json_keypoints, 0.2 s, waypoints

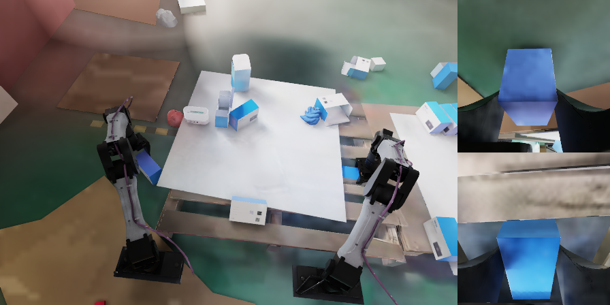R 444 -503 64, -3 -24 -97, -100 4 2, 61. L 423 468 73, -9 -8 -99, 74 -67 -1, 62. Camera -121 41 1025, 55 4 -84, 10 -100 2
{"right": {"points": [447.5, -473.8, 180.6, 484.7, -504.1, 63.3, 403.4, -501.2, 65.0]}, "left": {"points": [433.5, 478.1, 192.0, 452.9, 440.7, 72.4, 392.3, 495.6, 73.4]}}

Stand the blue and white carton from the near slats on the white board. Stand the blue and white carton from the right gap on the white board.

{"right": {"points": [447.3, -468.5, 184.5, 477.4, -503.1, 68.8, 411.2, -500.8, 69.8]}, "left": {"points": [431.9, 478.3, 198.4, 446.7, 446.0, 79.1, 397.2, 490.2, 79.4]}}
